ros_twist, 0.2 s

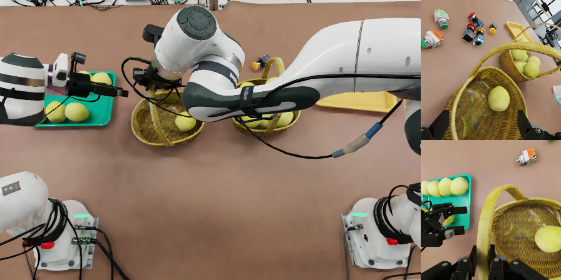R 363 199 278, 19 44 -88, 5 -90 -44, 20. L 407 313 175, 11 -85 -52, -55 -49 67, 89. Camera -53 20 938, 35 1 -94, -1 -100 -1

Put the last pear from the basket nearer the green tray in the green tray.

right_twist: {linear: {x: 0.000, y: 0.000, z: 0.000}, angular: {x: 0.00, y: 0.00, z: 0.00}}
right_gripper: {position: 0.000}
left_twist: {linear: {x: -0.032, y: -0.096, z: -0.043}, angular: {x: -0.02, y: -0.34, z: -0.25}}
left_gripper: {position: 0.089}
